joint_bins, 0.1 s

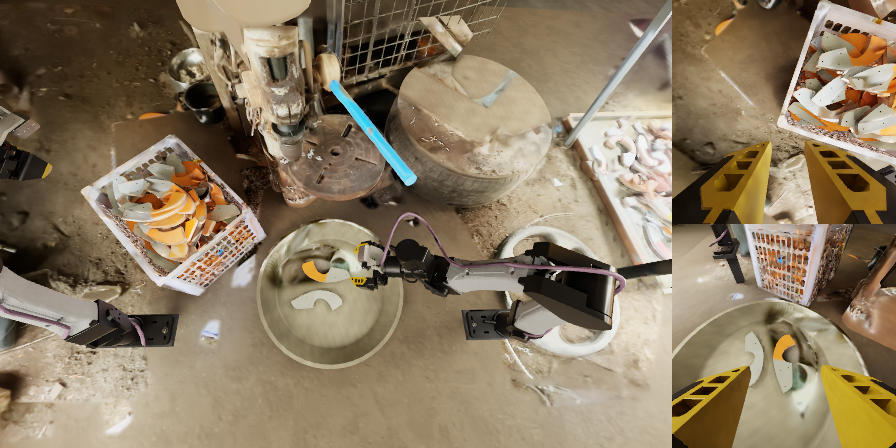R joints 63 108 38 39 -15 -10, 163 -88 183, 14 85 -50, 99 -16 1, 72. L joints 30 107 113 -85 17 54, 354 647 374, 32 -17 -93, -44 -90 1, 33. Camera 8 13 927, 35 -6 -93, -2 -100 6

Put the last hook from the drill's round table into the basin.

128 128 129 126 128 128 196 128 128 128 128 128 128 91
